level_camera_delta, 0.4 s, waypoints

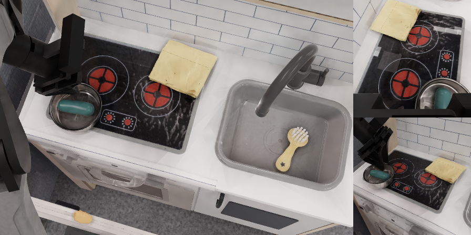R -197 815 346, 63 77 1, -1 2 -100, 35. Camera 841, 0 95 32, 100 0 0

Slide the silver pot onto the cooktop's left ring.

R500502499499500500500
